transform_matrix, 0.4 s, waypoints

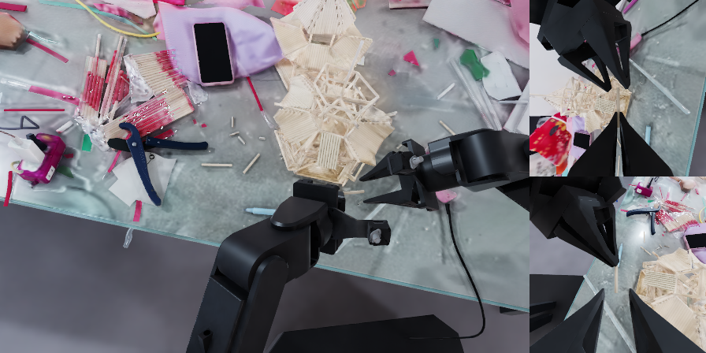R 367 146 162, 9 71 -70, 99 1 14, 35. L 359 201 162, 56 -61 -56, -71 0 -70, 3. Camera 152 368 699, 42 -9 -90, -10 -99 5
right matrix: -0.103 0.991 0.091 0.367 0.701 0.008 0.713 0.146 0.705 0.137 -0.696 0.162; gripper: 0.035
left matrix: -0.428 -0.709 0.560 0.359 -0.792 -0.004 -0.611 0.201 0.436 -0.705 -0.560 0.162; gripper: 0.003

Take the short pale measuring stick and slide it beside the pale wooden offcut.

right matrix: -0.107 0.990 0.093 0.368 0.701 0.009 0.713 0.157 0.705 0.142 -0.695 0.160
left gripper: 0.000
